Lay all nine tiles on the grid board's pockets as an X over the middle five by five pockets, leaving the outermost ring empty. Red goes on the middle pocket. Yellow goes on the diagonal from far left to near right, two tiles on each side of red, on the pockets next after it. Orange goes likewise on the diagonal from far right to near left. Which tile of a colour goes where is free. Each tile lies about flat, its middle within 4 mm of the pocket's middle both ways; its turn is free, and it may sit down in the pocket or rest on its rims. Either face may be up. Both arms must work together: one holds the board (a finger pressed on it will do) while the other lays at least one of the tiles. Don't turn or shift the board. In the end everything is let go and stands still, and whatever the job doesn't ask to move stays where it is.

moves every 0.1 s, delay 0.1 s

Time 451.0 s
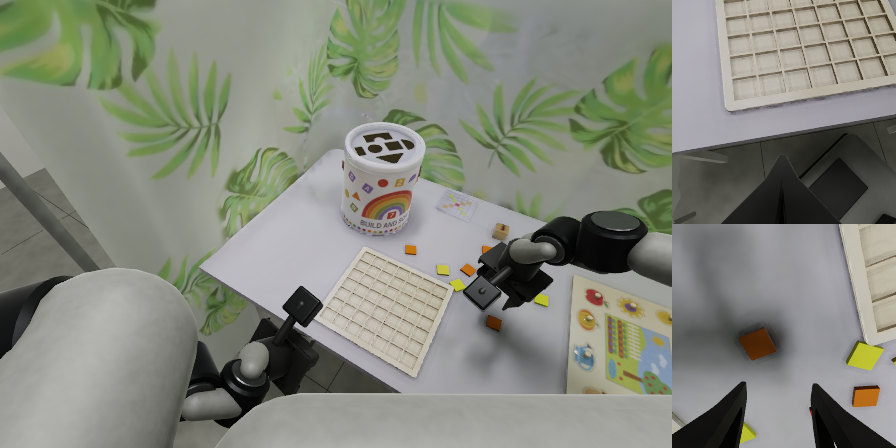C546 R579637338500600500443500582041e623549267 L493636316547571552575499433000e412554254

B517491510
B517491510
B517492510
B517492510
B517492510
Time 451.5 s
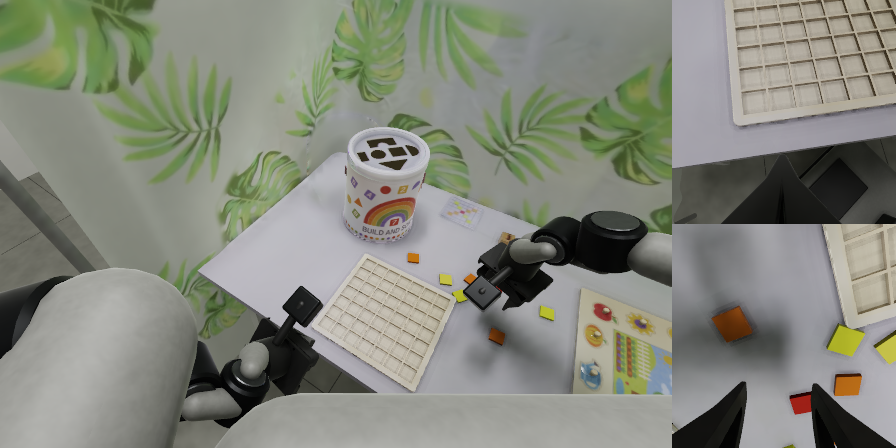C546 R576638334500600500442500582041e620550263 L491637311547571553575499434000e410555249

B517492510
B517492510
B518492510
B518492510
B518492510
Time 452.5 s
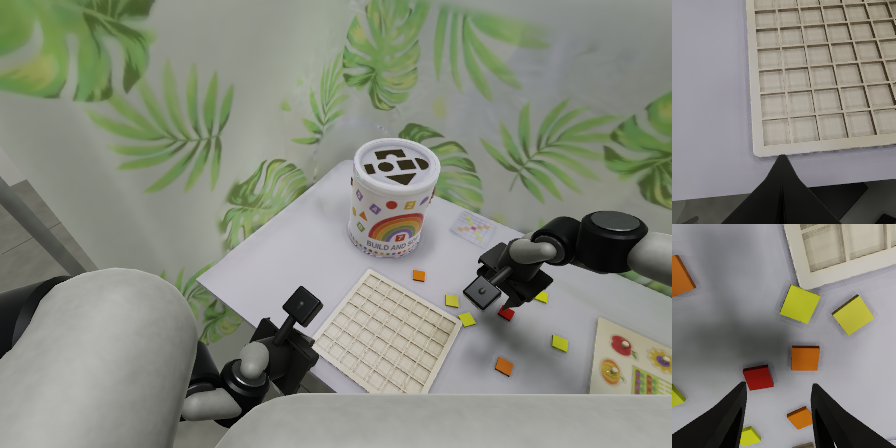C546 R576639334500600500443500582041e619551263 L490638312547571552575499433000e409556250

B518492510
B518492510
B518492510
B513494507
B509496504
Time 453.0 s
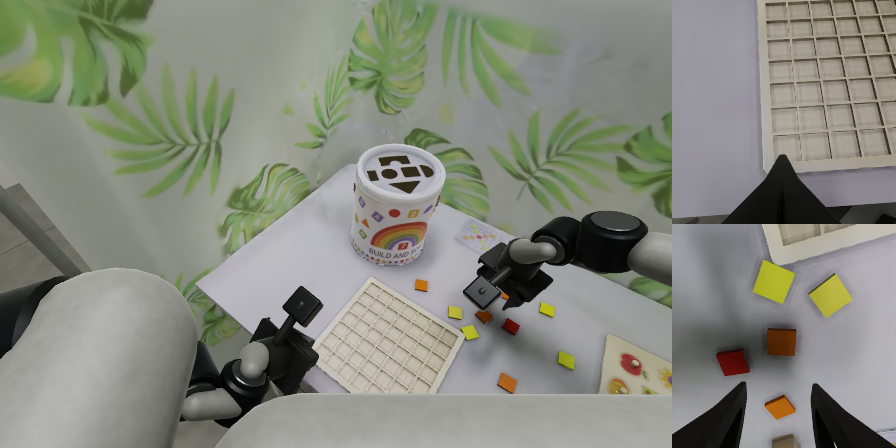C546 R579642339500600500443500582041e622554268 L493641317547571552575499434000e412559254

hold
hold
hold
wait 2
R499507497 L501511501502501498500
R499513494 L502520501503501497500
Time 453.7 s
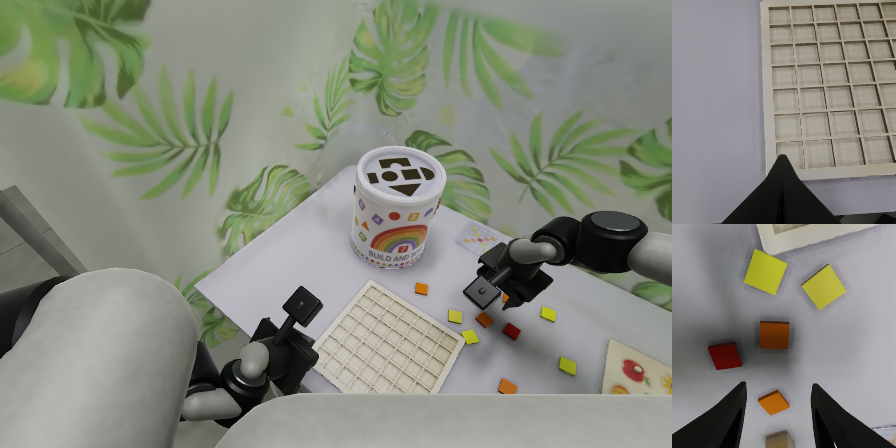C546 R577640337501600500444500583041e620552265 L491639316548570552574500433000e410558254

R498516493 L502524499502501497500
R497514494 L505517499501501497500
R499509498 L503509501
R500509500 L503506500e502502504
R500510501 L502505501e502501505
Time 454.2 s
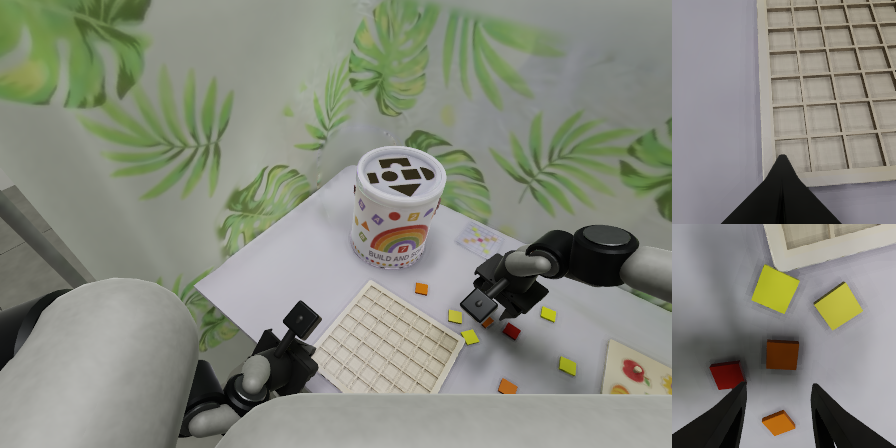C546 R576645334501600499442501582041e620555264 L492648315550568554573499432000e411564252

R500511501 L500504503
R499509500 L500501505
R499509500 L500503502
R499509500 L501504501
R500510500 L501504501
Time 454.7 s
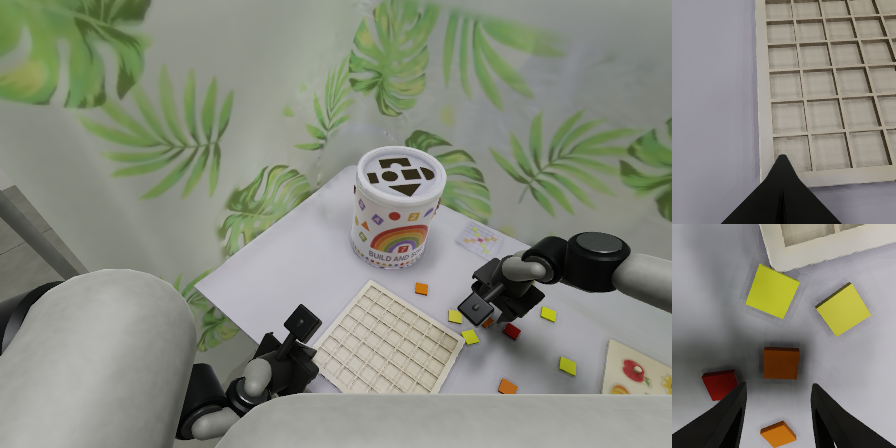C546 R577648334501600500443501582041e619557264 L491650316550568554573499432000e412565253

R499506500 L501502500
R499503500
R498502500
R499501501
hold
hold
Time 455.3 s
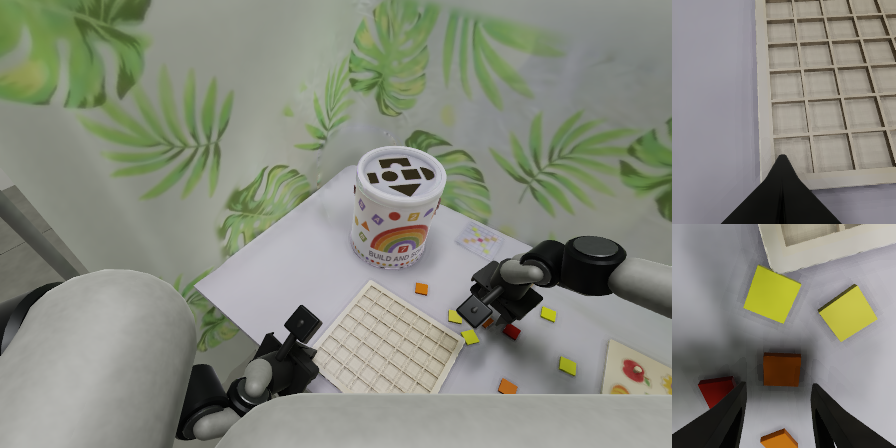C546 R577650334501600500444501583041e618559264 L492651316551567554573499432000e412566253

hold
R499504500501501501500 L499503499499500501500
R499507500 L497505497498500502500
R500507499 L498504497
R501506500 L497504496498500502500
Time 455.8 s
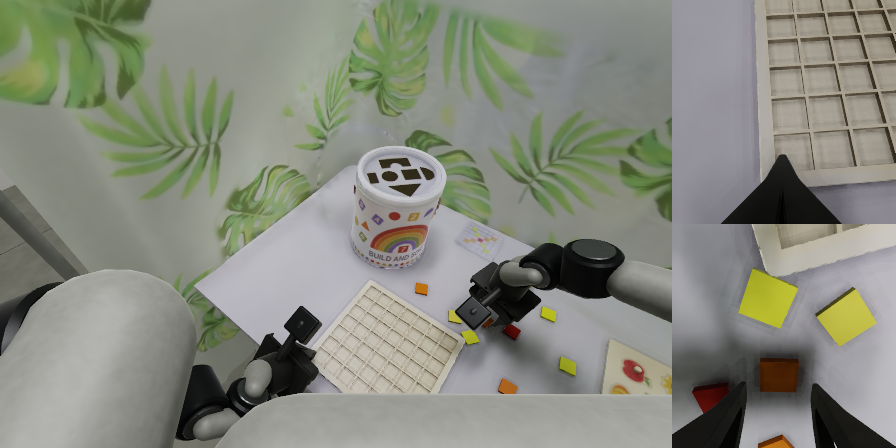C546 R576652334500600501444500583041e618560264 L491651315550568553573499432000e412566253

R501505501 L496506496497500503500
R501504500 L497505497498500502500
R499503500 L498504498498500502500
R499503500 L497504497
R500502500 L497504497
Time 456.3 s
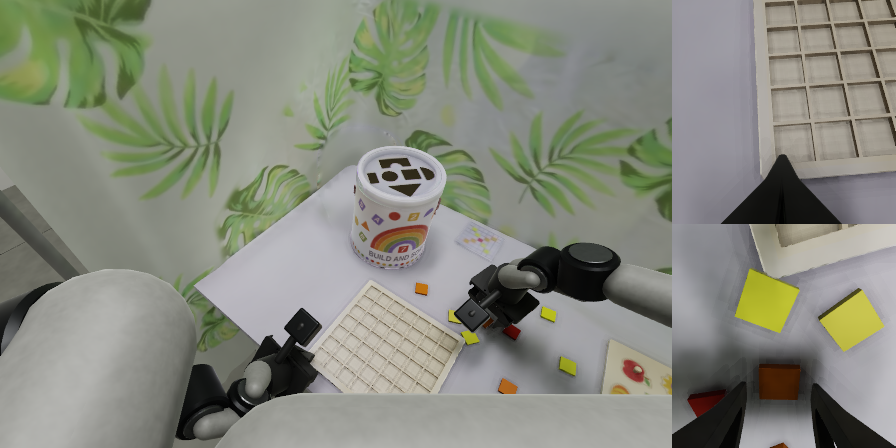C546 R576653334500600501444499583041e618561264 L490653315549570552573500431000e412566253

L498503497
L498503498
L498503498
L498503498
L498503498
L498503498
L498503498
L498503498
L499502498
L499502498
L499502498
L499502498
R500503500 L499502498
R501504500 L499502498
R500505500 L499502498
R499504500 L499502498
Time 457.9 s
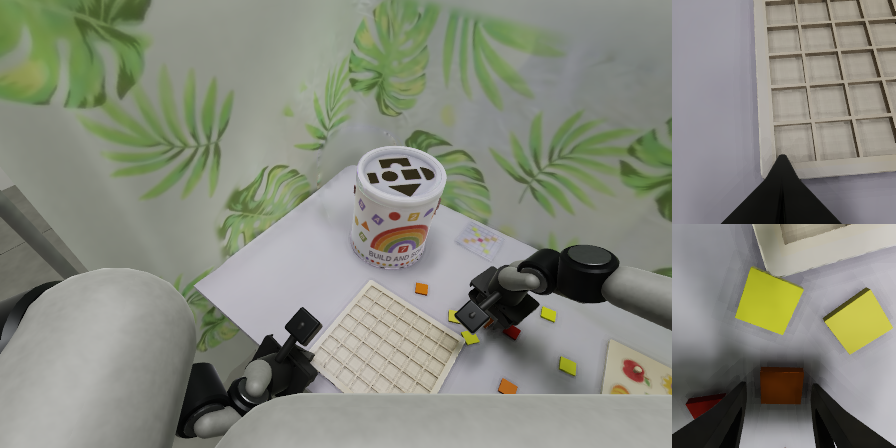C546 R577655334500600500444500583041e618562264 L490653315548571551573500431000e412566253

R498503500 L499502498
R499502500 L499502498
R499502500 L499502498
R499502500 L499502498
R499502500500500500481 L499502498
R499502500500500500480 L499502498
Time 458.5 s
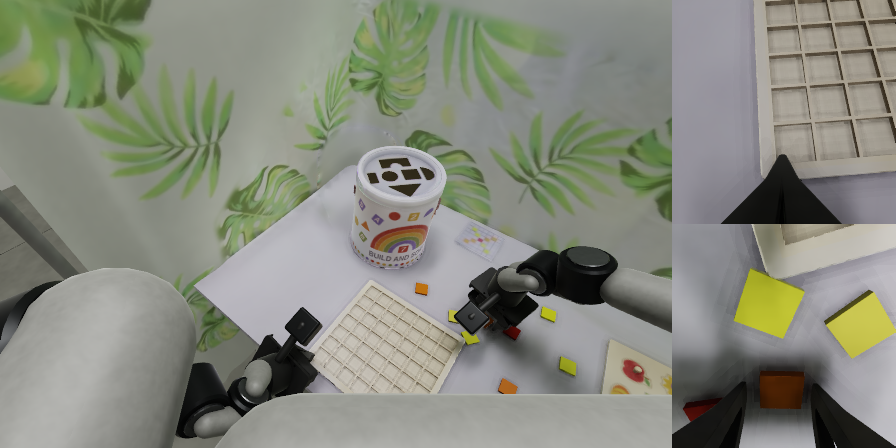C546 R577655334500600501444500583037e617562264 L490653315548571551573500431000e412566253

R499502500500500500489 L499502498
R499502499 L499502498
R499502499 L499502498
R500502499 L499502498
R500495499 L499502498
R500488498 L499502498
R492479496500506500500 L499502498
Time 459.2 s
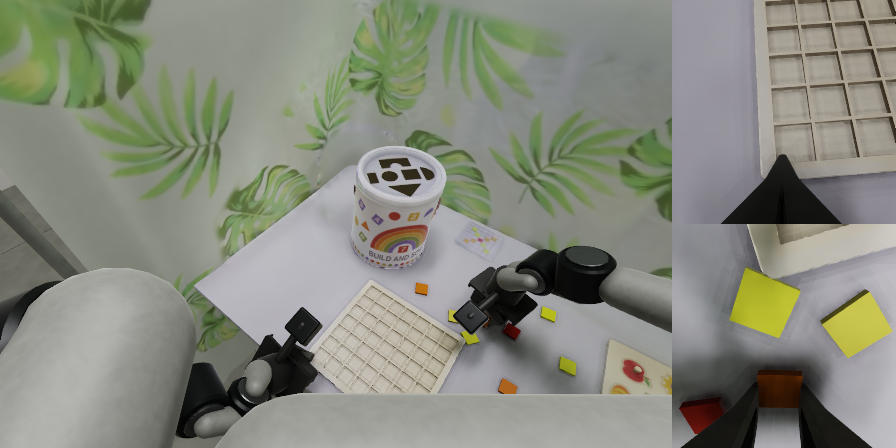C546 R576655334500600501444499583024e617562264 L490653315548571551573500431000e412566253

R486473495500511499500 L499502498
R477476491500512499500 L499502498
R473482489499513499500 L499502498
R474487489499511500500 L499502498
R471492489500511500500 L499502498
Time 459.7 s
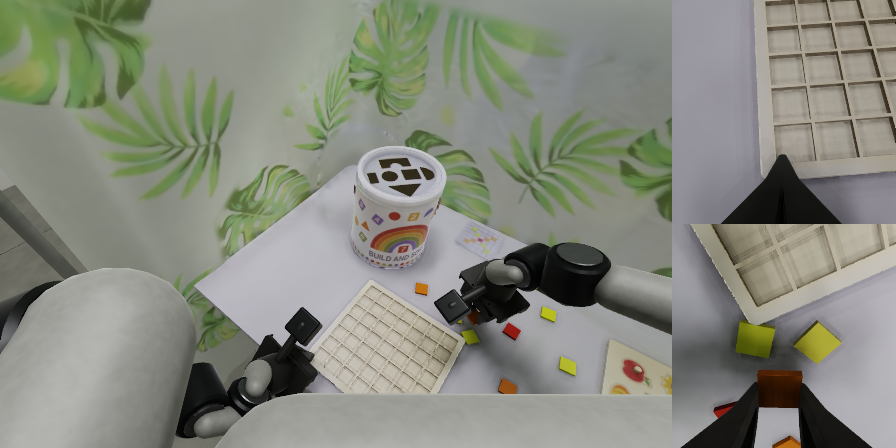C546 R567645331500600501460499592024e618560264 L490653315548571551573500431000e412566253

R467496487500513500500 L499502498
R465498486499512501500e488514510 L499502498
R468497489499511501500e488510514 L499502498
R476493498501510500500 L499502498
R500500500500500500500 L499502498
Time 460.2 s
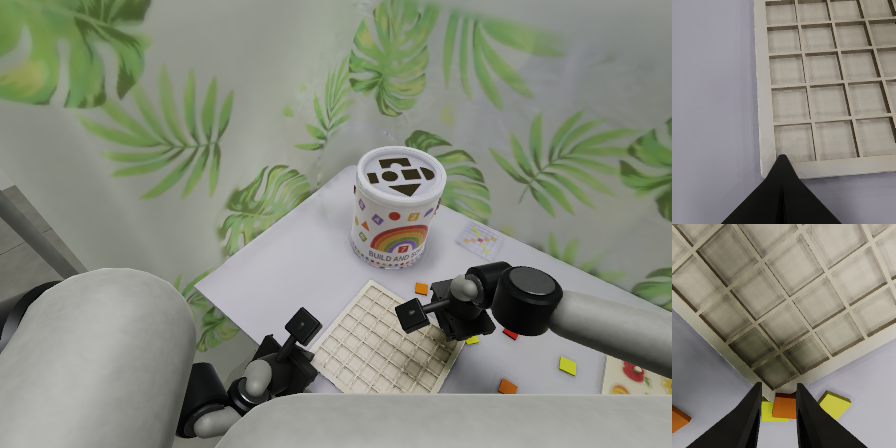C546 R552645323500600500480500598022e613567266 L490653315548571551573500431000e412566253

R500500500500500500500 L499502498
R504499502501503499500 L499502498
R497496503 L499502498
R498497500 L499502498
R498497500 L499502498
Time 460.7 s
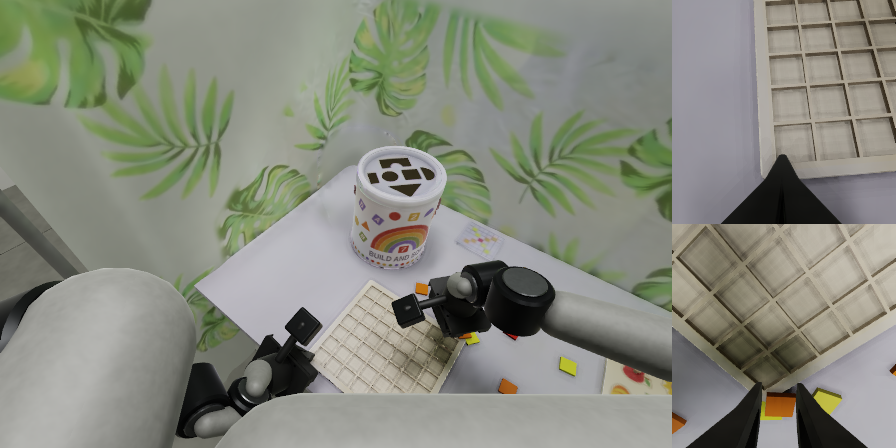C546 R552645324501600501481499598022e612569267 L491653315548571551573500431000e412566253

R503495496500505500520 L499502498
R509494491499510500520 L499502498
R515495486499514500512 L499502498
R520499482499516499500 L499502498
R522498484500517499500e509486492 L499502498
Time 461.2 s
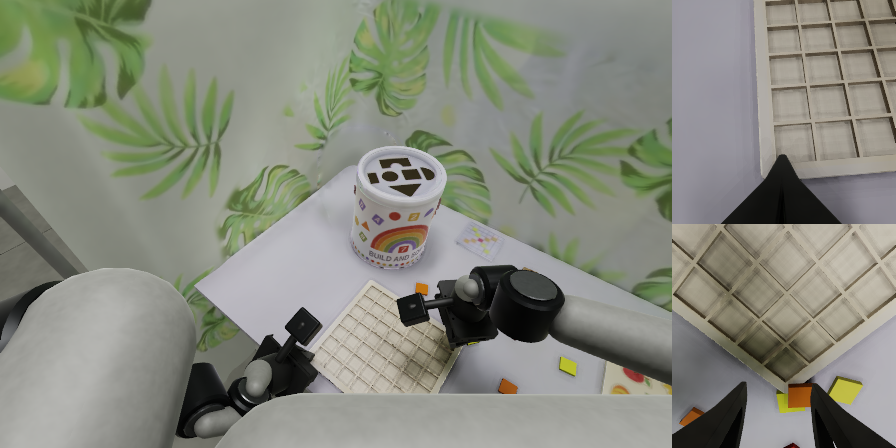C546 R553643321499600500493500600040e613568265 L491653315548571551573500431000e412566253

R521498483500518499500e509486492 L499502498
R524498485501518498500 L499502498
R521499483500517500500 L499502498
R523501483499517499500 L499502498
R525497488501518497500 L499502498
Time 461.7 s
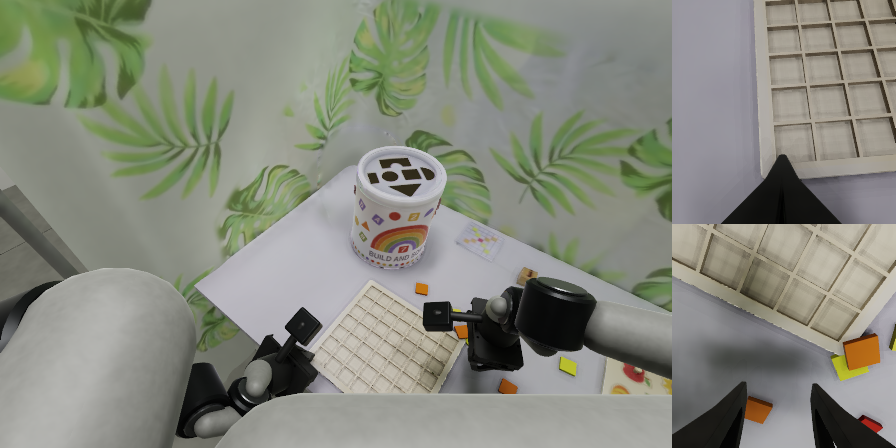C546 R562644310498600498526503596040e618560261 L491653315548571551573500431000e412566253

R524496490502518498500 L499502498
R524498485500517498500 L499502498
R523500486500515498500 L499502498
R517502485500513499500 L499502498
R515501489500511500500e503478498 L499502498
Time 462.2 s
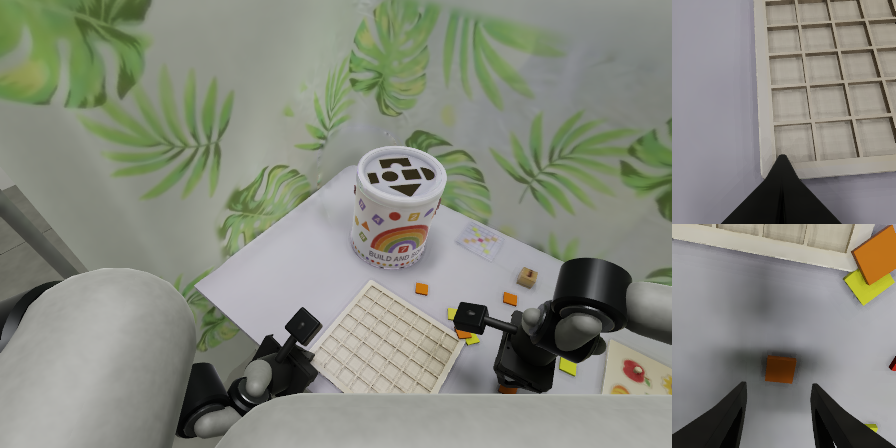C546 R572643303500600499554501584040e621551260 L491653315548571551573500431000e412566253

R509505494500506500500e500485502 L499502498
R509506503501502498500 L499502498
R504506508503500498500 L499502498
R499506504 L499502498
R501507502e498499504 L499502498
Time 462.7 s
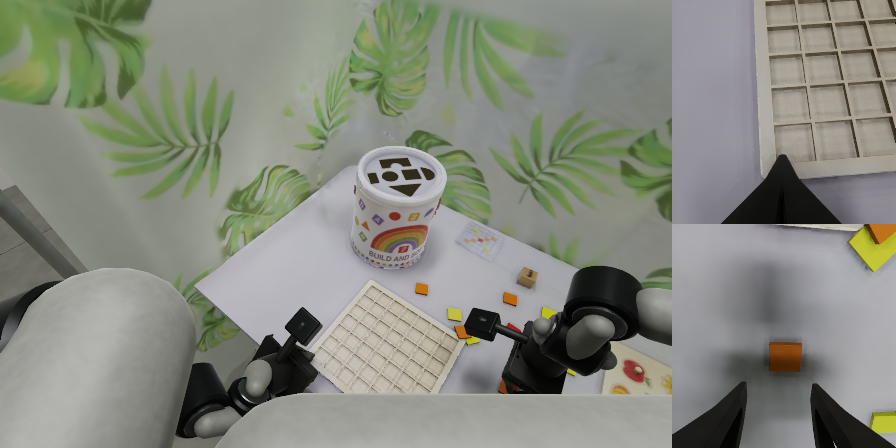C546 R575645301500600499560500580040e621548260 L491653315548571551573500431000e412566253

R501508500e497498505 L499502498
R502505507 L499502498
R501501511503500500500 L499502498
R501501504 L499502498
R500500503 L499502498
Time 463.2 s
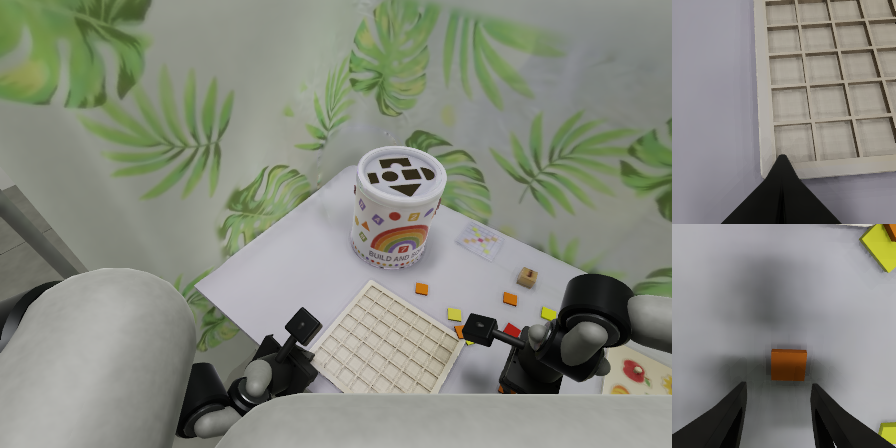C546 R575648300501600499560501580040e621548261 L491653315548571551573500431000e412566253

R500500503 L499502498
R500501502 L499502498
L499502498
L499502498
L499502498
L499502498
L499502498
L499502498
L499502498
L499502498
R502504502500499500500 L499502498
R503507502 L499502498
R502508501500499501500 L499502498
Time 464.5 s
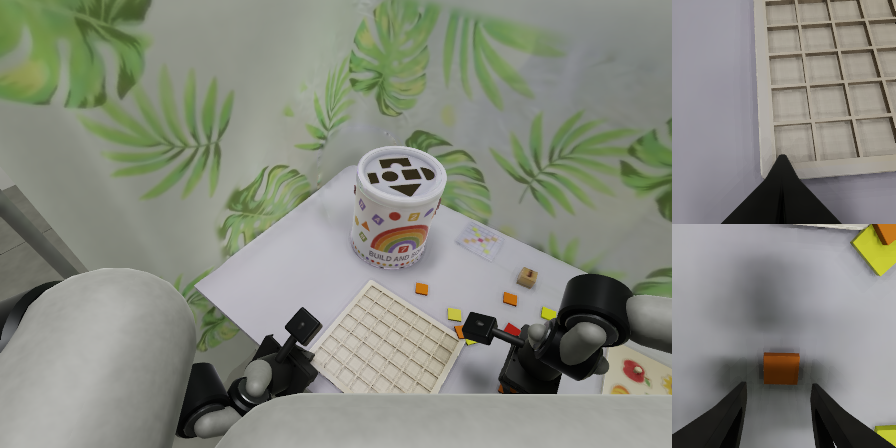C546 R576649302501600500559499581040e621549261 L491653315548571551573500431000e412566253

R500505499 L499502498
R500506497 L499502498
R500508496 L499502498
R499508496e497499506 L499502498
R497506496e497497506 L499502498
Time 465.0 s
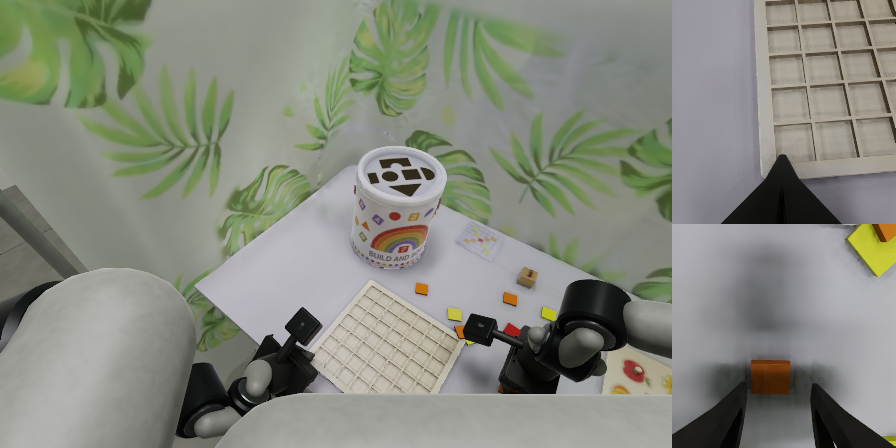C546 R577652302500600500559499581040e620550261 L491653315548571551573500431000e412566253

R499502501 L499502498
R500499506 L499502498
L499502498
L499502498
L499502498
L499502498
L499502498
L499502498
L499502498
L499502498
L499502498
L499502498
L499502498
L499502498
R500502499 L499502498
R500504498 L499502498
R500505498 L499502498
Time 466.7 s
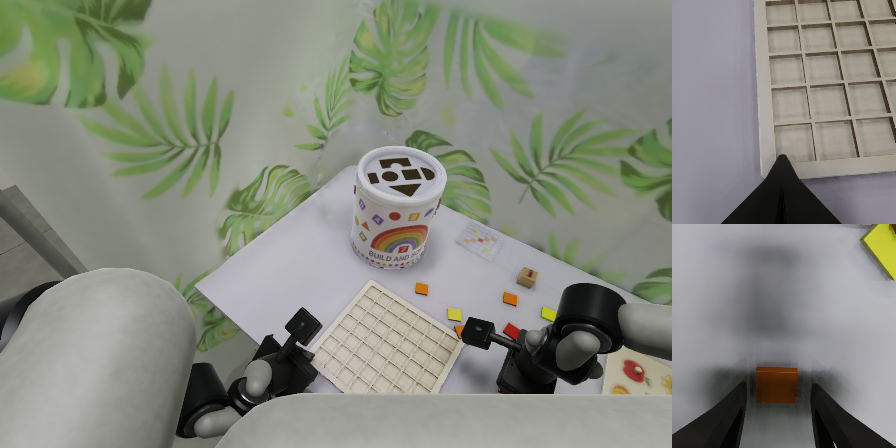C546 R577654302500600500559500581040e620549262 L491653315548571551573500431000e412566253

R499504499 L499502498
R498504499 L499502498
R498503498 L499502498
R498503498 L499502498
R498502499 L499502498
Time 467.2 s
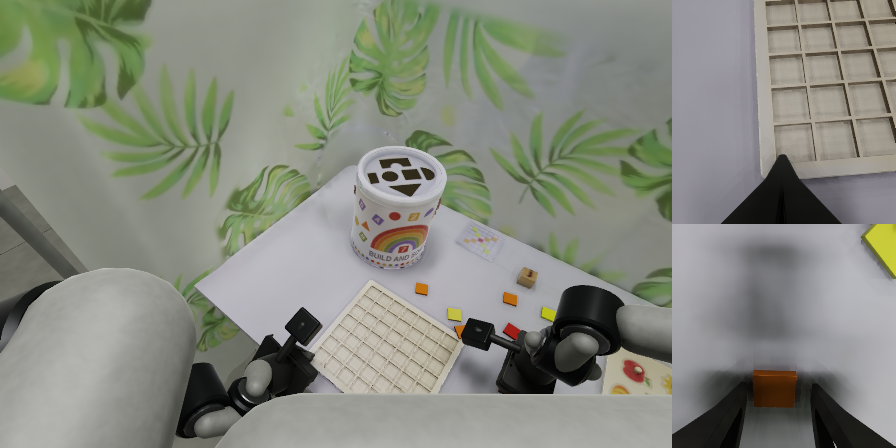C546 R577655302500600500559500581040e619550262 L491653315548571551573500431000e412566253

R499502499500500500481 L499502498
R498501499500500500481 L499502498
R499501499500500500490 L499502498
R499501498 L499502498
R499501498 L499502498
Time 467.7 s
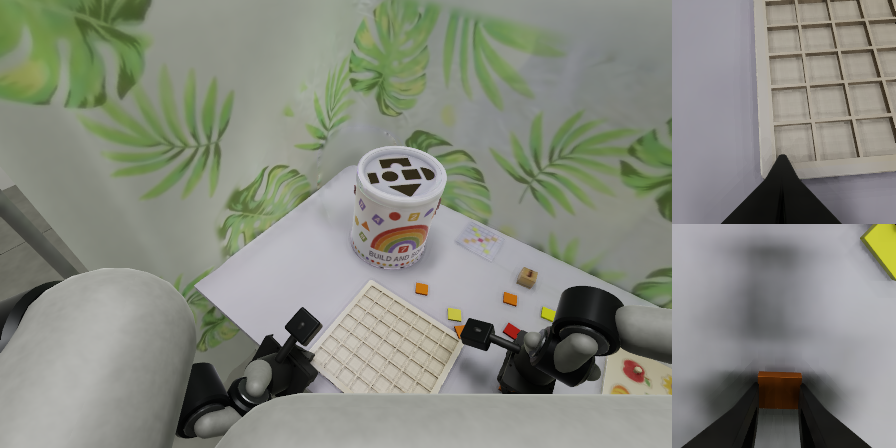C546 R577655302500600501559499581024e619550262 L491653315548571551573500431000e412566253

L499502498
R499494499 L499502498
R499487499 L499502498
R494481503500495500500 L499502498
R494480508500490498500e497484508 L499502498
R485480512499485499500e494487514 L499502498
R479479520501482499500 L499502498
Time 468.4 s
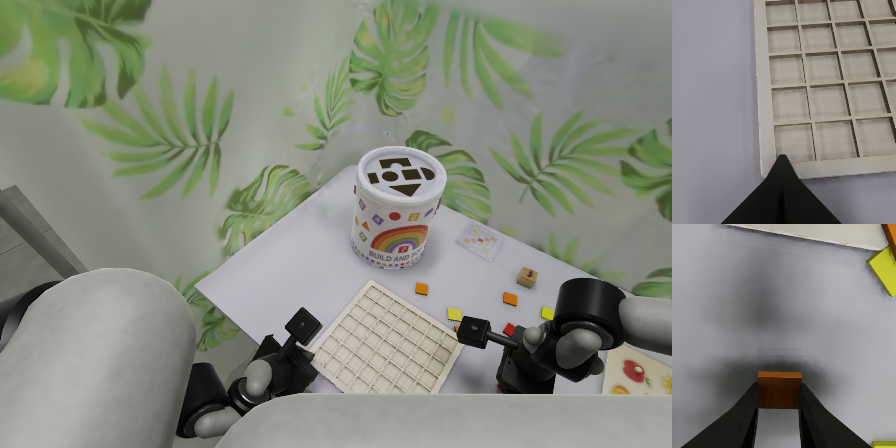C546 R573649301500600499551501586024e619547264 L491653315548571551573500431000e412566253

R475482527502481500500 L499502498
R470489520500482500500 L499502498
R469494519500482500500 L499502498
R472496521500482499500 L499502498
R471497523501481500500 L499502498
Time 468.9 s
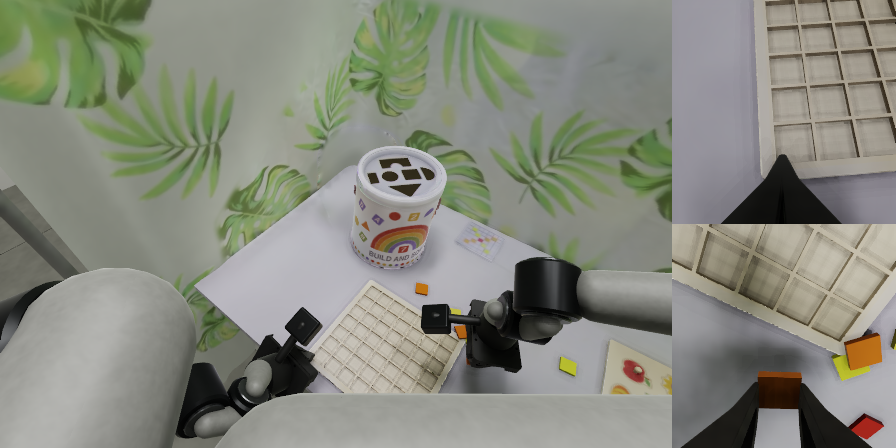C546 R560644311501600500521500598024e614547274 L491653315548571551573500431000e412566253

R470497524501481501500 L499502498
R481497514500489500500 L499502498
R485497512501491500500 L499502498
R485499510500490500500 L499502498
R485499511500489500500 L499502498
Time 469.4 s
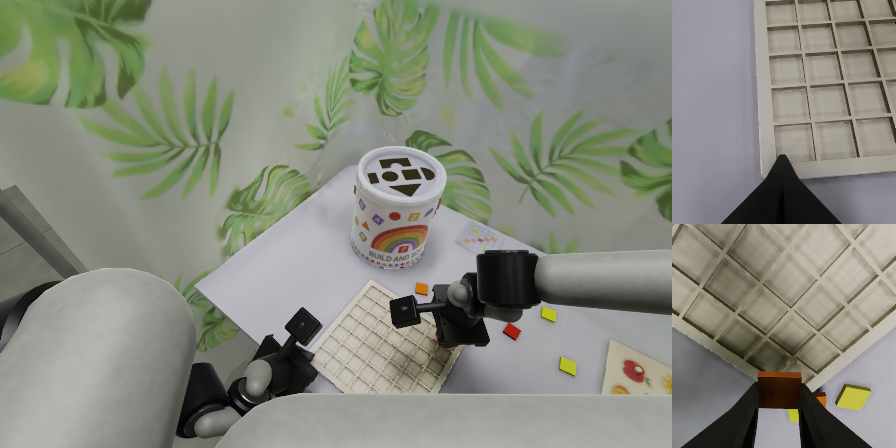C546 R549644319500600501498499600024e608547283 L490653315548571551573500431000e412566253

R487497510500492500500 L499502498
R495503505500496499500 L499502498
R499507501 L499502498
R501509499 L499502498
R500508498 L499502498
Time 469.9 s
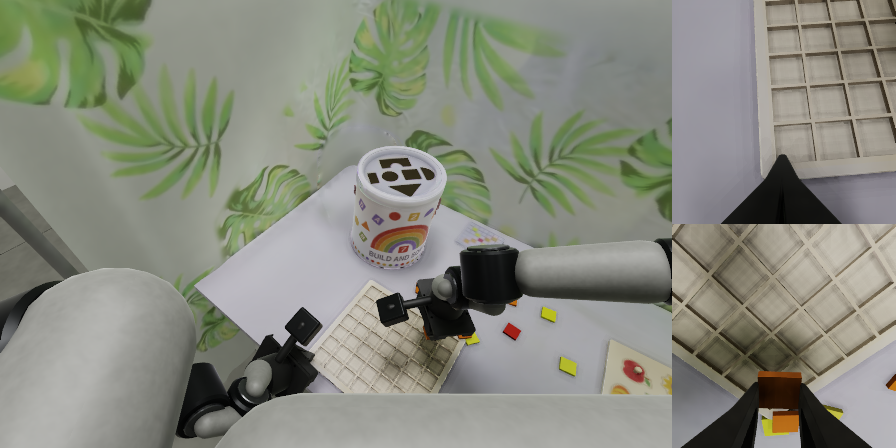C546 R545645323500600501489499599024e604547287 L491653315548571551573500431000e412566253

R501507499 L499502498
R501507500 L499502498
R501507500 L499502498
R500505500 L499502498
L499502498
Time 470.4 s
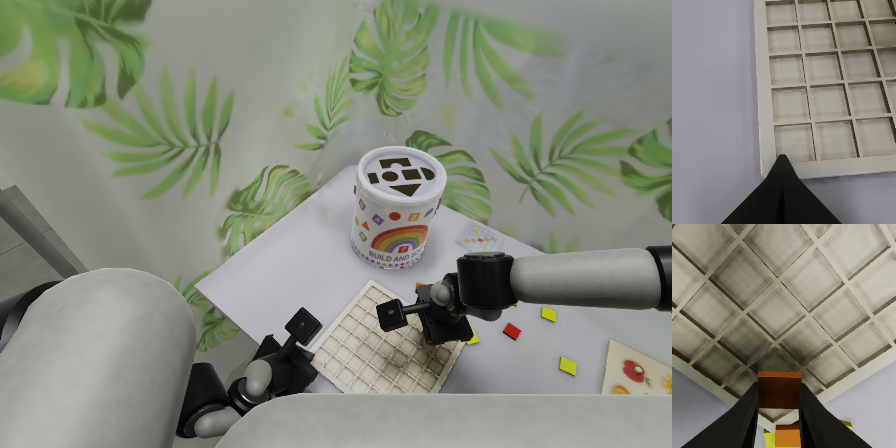C546 R546649322500600500489500599024e604549287 L491653315548571551573500431000e412566253

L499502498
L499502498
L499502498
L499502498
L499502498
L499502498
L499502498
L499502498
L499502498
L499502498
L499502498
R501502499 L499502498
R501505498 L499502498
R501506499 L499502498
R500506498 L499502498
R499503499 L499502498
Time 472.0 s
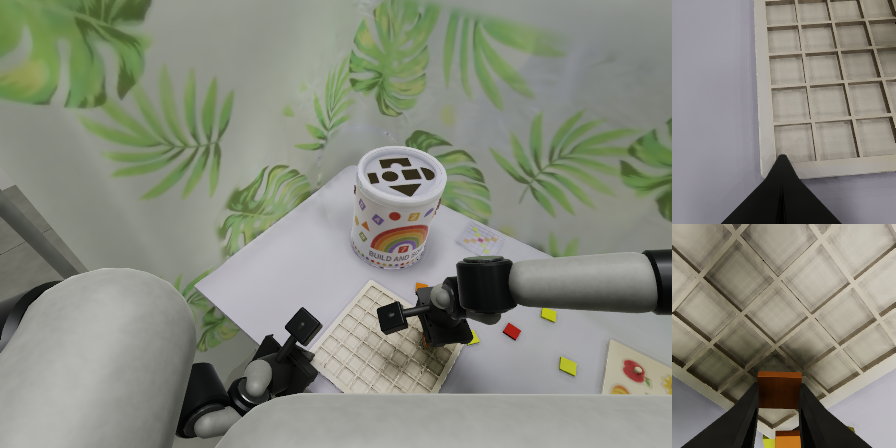C546 R546651322501600501489499599024e604550287 L491653315548571551573500431000e412566253

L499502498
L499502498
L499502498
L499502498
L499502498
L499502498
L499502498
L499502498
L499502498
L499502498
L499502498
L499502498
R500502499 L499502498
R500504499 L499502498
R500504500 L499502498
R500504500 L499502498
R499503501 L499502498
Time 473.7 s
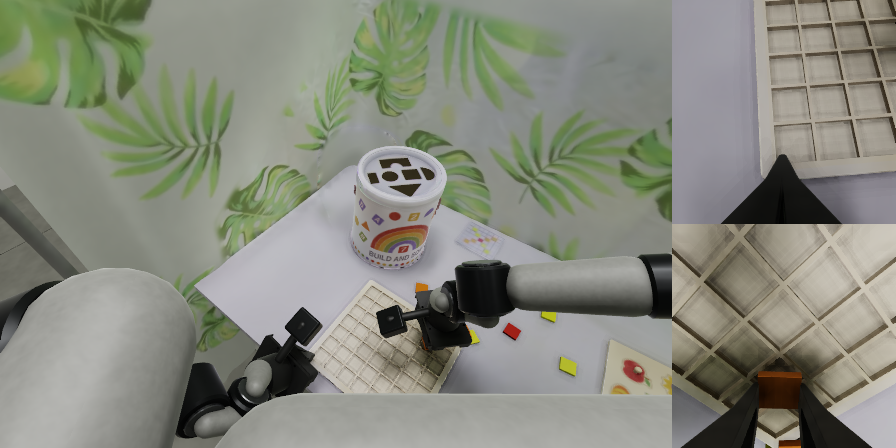C546 R546652321501600500488500599024e603552287 L491653315548571551573500431000e412566253

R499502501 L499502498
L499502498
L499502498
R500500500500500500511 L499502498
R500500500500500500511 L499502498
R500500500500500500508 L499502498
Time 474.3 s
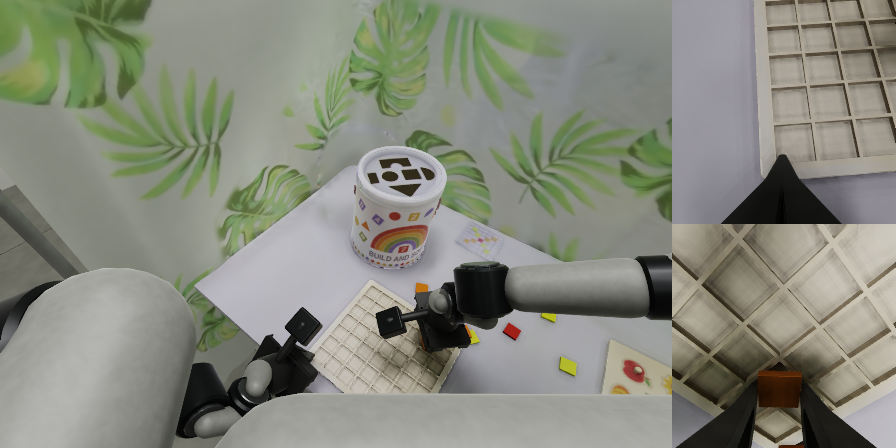C546 R546653321501600500488500599027e603552287 L491653315548571551573500431000e412566253

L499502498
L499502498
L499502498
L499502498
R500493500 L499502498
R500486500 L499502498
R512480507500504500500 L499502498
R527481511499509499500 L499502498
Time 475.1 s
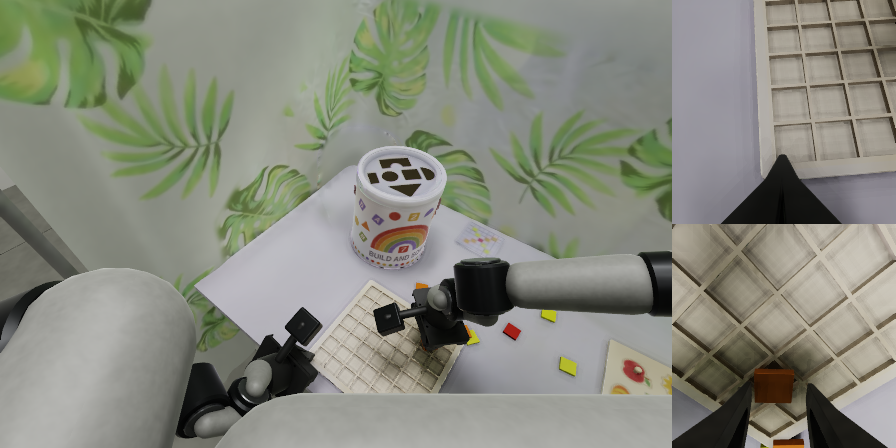C546 R544651322499600501487499599035e603551287 L491653315548571551573500431000e412566253

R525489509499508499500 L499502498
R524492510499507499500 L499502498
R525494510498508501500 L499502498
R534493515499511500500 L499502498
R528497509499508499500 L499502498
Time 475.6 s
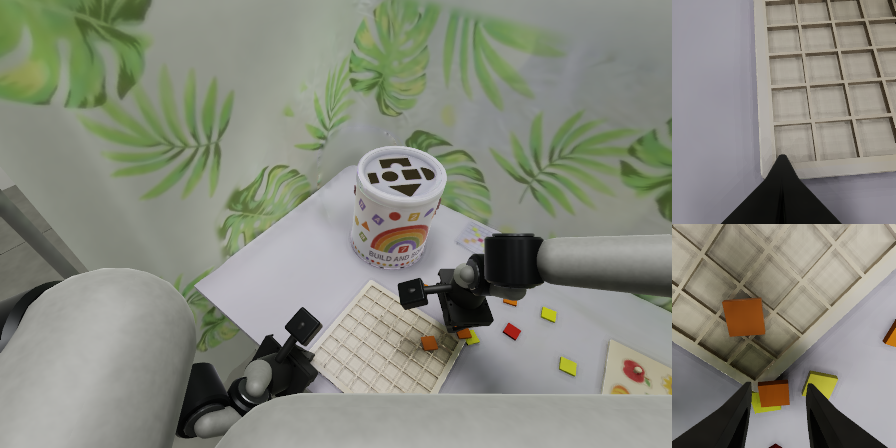C546 R554645328499600501499499600035e608545283 L491653315548571551573500431000e412566253

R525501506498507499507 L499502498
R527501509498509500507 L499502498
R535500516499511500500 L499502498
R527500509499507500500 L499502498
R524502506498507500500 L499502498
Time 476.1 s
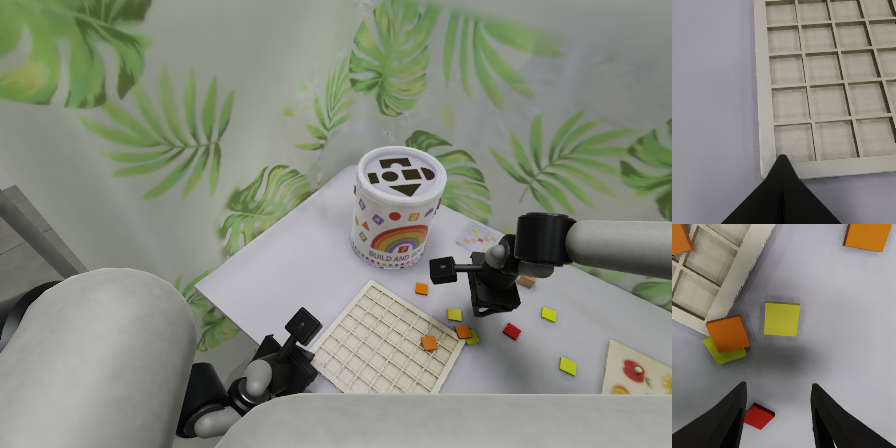C546 R571644336501600502516497599041e611542280 L491653315548571551573500431000e412566253

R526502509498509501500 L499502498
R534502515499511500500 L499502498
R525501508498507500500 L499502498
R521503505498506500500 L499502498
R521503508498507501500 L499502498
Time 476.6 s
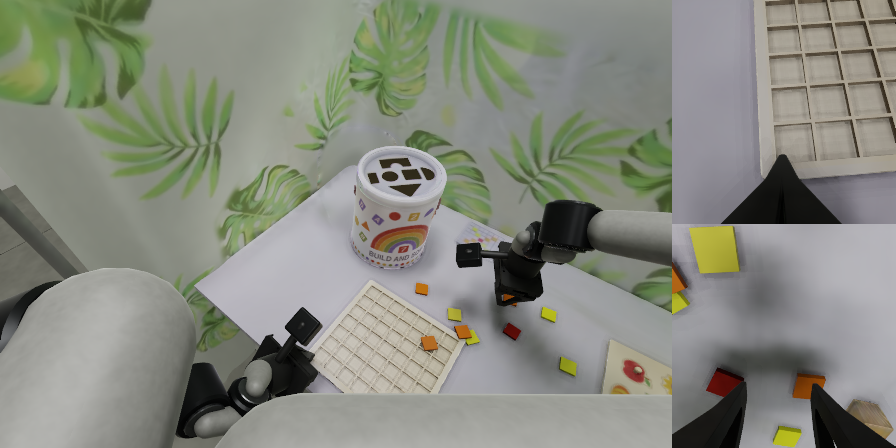C546 R583644342501600502528498596041e612542279 L491653315548571551573500431000e412566253

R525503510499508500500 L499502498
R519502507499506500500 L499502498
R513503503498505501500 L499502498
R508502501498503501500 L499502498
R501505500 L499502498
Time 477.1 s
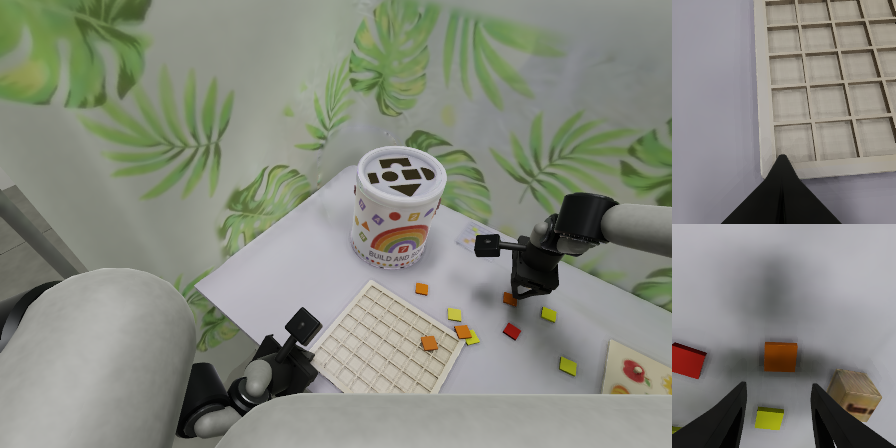C546 R594645346502600501538498592041e612543279 L491653315548571551573500431000e412566253

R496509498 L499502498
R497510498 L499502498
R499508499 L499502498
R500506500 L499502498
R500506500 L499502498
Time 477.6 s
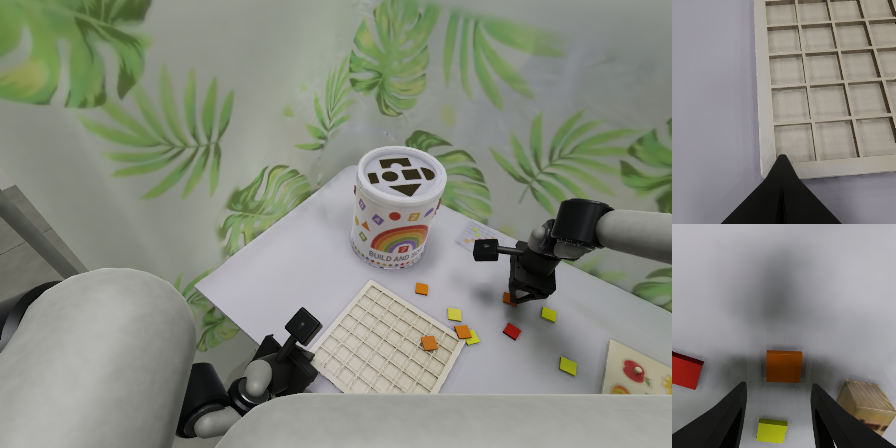C546 R593649345501600500538500592041e611545280 L491653315548571551573500431000e412566253

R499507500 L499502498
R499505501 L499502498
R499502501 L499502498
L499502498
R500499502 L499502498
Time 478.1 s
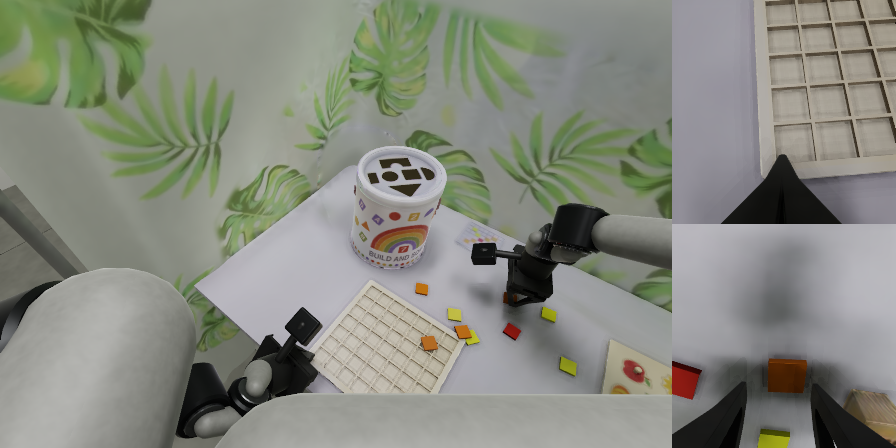C546 R593651345500600499538501592041e611547280 L491653315548571551573500431000e412566253

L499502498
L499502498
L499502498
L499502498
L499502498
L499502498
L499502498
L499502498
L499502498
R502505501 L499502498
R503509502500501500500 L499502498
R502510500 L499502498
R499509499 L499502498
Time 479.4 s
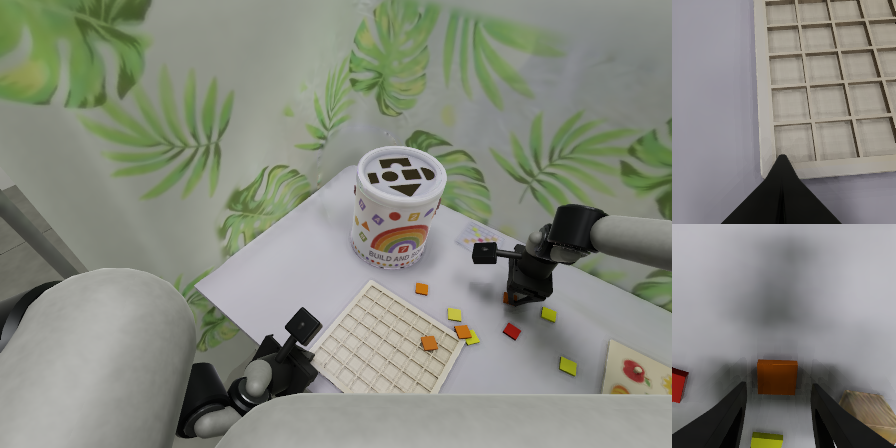C546 R594652346501600500539500592041e611548281 L491653315548571551573500431000e412566253

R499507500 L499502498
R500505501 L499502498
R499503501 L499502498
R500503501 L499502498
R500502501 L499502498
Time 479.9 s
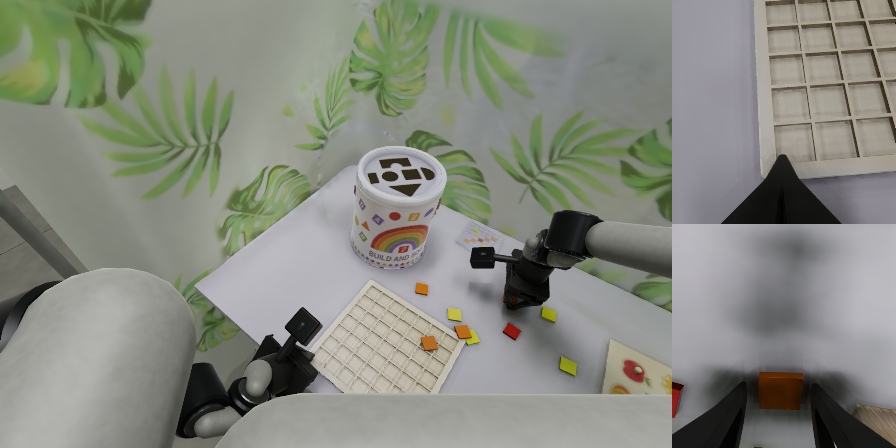C546 R594655346500600499539501592041e610550281 L491653315548571551573500431000e412566253

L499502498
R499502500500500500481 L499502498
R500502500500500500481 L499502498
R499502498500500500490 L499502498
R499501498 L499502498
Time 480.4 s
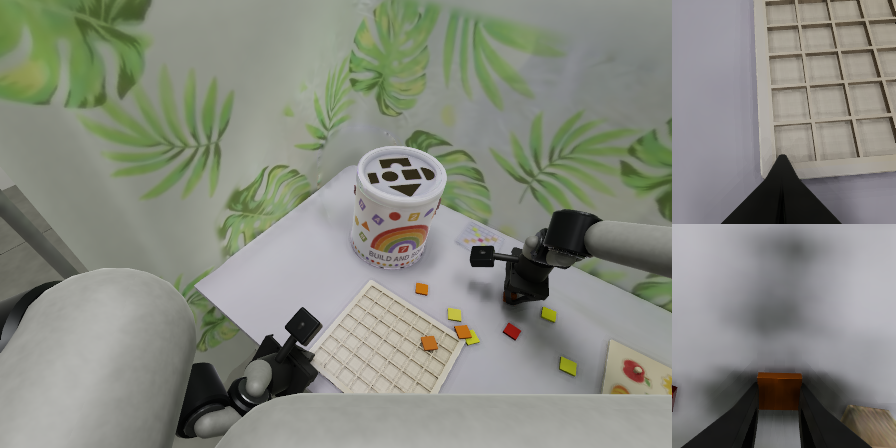C546 R594655347500600500539500592024e610550281 L491653315548571551573500431000e412566253

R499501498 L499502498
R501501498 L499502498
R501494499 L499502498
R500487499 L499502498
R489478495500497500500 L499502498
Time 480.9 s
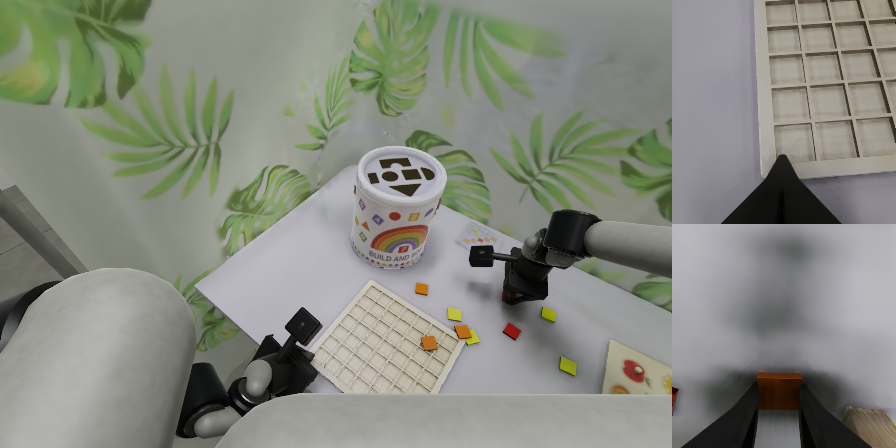C546 R593655347500600500539500592024e610550281 L491653315548571551573500431000e412566253

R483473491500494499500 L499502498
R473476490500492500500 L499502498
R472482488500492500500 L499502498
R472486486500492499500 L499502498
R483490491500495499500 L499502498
